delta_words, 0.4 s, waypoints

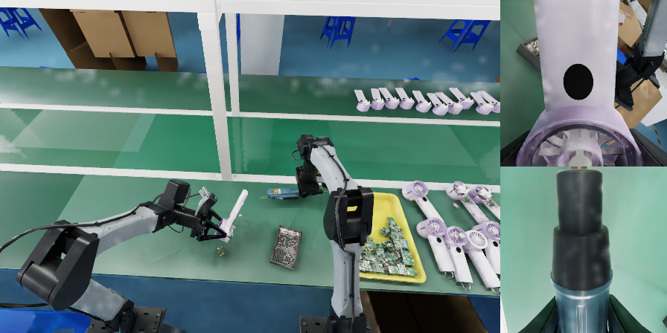R 210 757 485, 1 100 -3, 5 -3 -100, 30. L -82 698 307, 93 31 -18, 6 -64 -77, 63. Camera 832, 1 78 63, 100 -1 0

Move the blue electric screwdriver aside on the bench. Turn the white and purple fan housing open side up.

R left 6 down 5 away 4 tipaway 1 cw 11 close 30 L right 22 up 33 away 5 ccw 4 tipright 15 close 31
